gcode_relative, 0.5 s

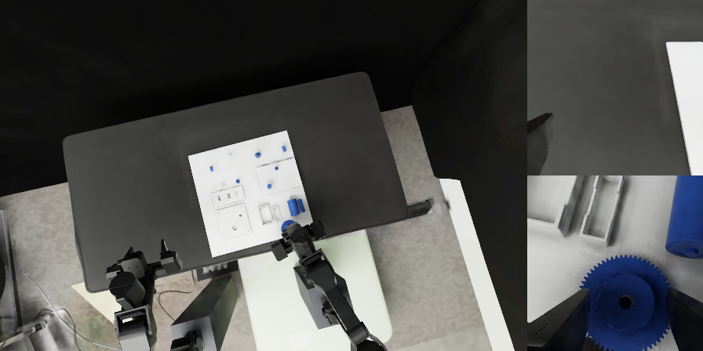R 289 -174 44, 54 14 -83, 24 -97 -1, 40. L 351 248 268, 76 -1 -65, 0 -100 1, 86. Camera 340 -87 1203, 14 -3 -99, -24 -97 0

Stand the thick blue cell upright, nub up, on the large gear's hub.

T1 G91 G1 X-0.7 Y0.7 Z8.3 A0.0 B0.0 C0.0 S42.2
T2 G91 G1 X0.0 Y0.0 Z0.0 A0.0 B0.0 C0.0 S86.0
